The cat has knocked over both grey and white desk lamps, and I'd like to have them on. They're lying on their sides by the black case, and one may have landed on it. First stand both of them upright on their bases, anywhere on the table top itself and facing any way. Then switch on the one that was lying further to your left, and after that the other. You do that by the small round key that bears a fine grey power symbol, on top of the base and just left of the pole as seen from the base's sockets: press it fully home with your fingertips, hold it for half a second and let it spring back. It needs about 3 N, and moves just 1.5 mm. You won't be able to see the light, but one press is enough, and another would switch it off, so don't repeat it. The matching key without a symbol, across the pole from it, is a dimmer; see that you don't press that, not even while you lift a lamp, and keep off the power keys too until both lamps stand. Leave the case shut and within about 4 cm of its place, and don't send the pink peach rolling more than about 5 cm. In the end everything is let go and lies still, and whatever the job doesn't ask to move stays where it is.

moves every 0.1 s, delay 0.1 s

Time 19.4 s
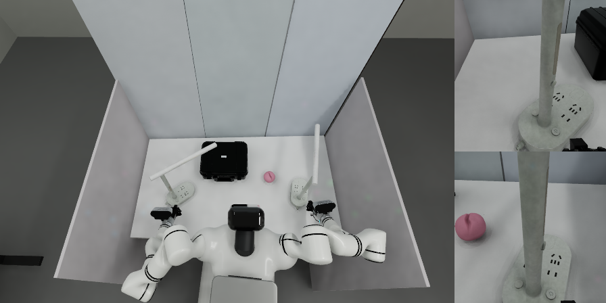C561 R613850364489571569599500515000e629742287 L427849358504566575600500494000e423761255

R502497502
R501497502
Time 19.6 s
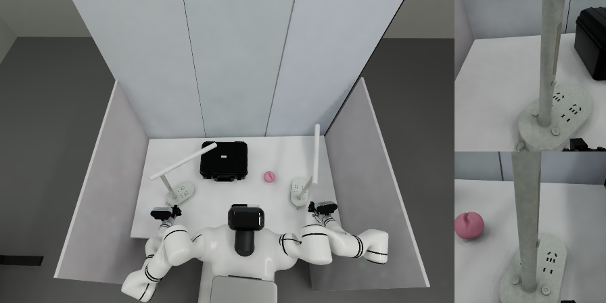C561 R614850363490571570599500514000e630741286 L427849358504566575600500494000e423761255

R501497502
R501498502
hold
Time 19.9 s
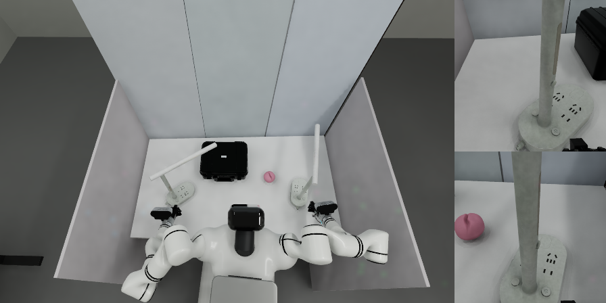C561 R614849364490571570599500514000e630741286 L427849358504566575600500494000e423761255

hold
R500499501500500500536 L500500500501500500536
R500499501500500500536 L500500500501500500536
R500500500500500500529 L500502498500500500528
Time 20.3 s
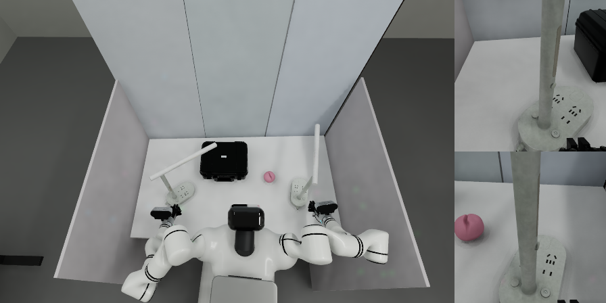C561 R614849364490571570599500514016e630741286 L427848359505566575600500494017e423761255

R500500499500500500510 L500502498500500500509
hold
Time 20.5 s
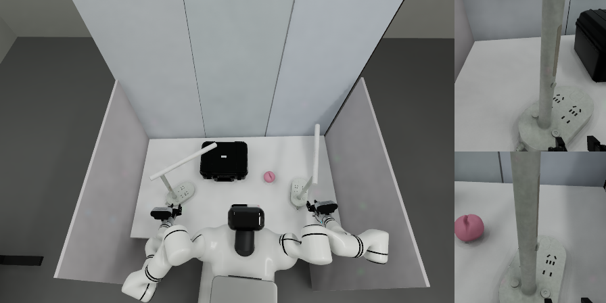C561 R614849364490571570599500514035e630741286 L427849359504566575600500494034e424761255

hold
hold
